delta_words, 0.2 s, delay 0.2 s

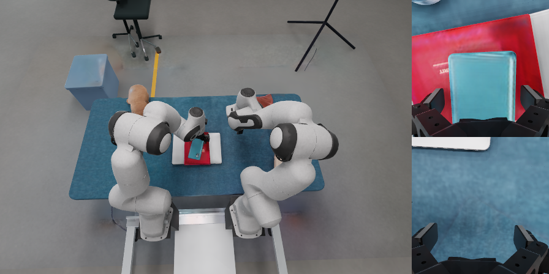R 204 1138 660, -1 100 0, -5 0 100, 85. L -41 1212 596, 0 100 0, 98 0 -19, 85. Camera 1253, 1 89 46, 100 -1 0

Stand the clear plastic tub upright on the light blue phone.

R right 0 open 1 L up 11 tipaway 0 open 1
